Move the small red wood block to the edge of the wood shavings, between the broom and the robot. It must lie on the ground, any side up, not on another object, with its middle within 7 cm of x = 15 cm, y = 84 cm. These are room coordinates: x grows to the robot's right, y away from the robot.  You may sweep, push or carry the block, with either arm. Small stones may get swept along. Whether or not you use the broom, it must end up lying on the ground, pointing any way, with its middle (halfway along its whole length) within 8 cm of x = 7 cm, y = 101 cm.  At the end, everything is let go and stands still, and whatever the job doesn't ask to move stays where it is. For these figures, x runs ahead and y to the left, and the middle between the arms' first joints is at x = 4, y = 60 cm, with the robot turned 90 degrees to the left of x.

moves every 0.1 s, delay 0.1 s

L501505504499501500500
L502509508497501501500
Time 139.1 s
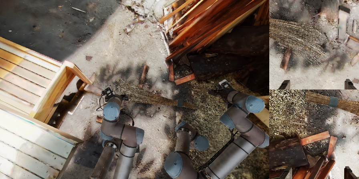C575 R642720315499587550400501495088 L473720305499588548400502495088

L506523519493503501500
L509536529490505502500
L513552544485508503500
L516565555481510504500
L518575563477511505500
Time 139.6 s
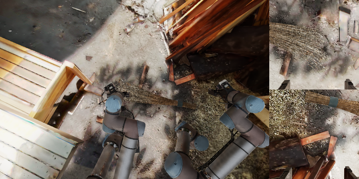C575 R642720315499587550400501495088 L475728311499591540400500499088

L520581568475512505500
L520585571474513506500
L521587572474513506500
L521588573473514506500
L521589573473514505500
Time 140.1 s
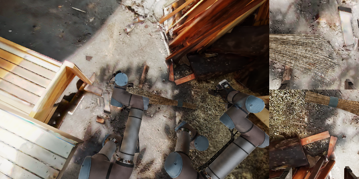C575 R642720315499587550400501495088 L481752332497599516401495512088

L521589573473513505500
L521589573473513505500
L521589573473513506500
L521589572473513506500
L520591569473513506500
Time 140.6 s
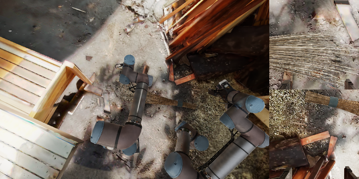C575 R642720315499587550400501495088 L487775352492599491404495526088

L519594567472512507500
L517598559472511508500
L515601553472510509500
L511596540474507510500
L508590528476505511500
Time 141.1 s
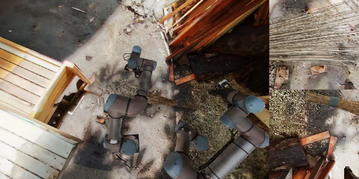C575 R642720315499587550400501495088 L493806374481591463408497540088

L505572517481503509500
L503556509486502508500
L502537504491501505500
L501522501495501503500
L501512500497500502500
